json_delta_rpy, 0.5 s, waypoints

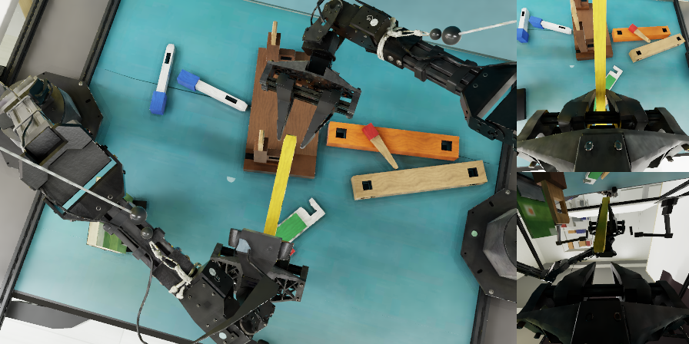R 31 -11 242, -99 10 -12, -11 -99 6, 31. L -121 -13 116, 69 -4 -72, 0 -100 6, 19. Camera -206 -21 979, 23 6 -97, 26 -97 0

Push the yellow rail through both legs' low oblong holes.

{"right": {"position": {"x": 15.4, "y": -34.8, "z": 12.2}, "rotation": {"roll": 11.8, "pitch": -26.4, "yaw": -14.9}, "grip": 0.49}, "left": {"position": {"x": -59.0, "y": -5.3, "z": -53.4}, "rotation": {"roll": 3.2, "pitch": 29.6, "yaw": 7.5}, "grip": 0.00}}
